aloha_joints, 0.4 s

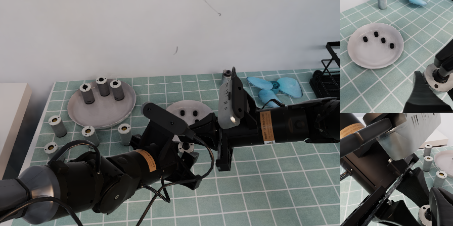R joints 25 109 -58 -79 -54 46, 333 23 161, 16 93 -33, 98 -18 -1, 0. L joints -38 94 -44 1 -9 -1, 327 25 113, 60 -52 -61, -66 -75 0, 30. Camera 18 36 566, 67 3 -74, -1 -100 -5
[-0.664, 1.632, -0.776, 0.026, -0.161, -0.011, 0.30, 0.435, 1.902, -1.015, -1.387, -0.948, 0.810, 0.00]

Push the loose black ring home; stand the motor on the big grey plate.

[-0.661, 1.617, -0.789, 0.050, -0.168, -0.036, 0.14, 0.436, 1.948, -0.976, -1.345, -0.948, 0.723, 0.00]
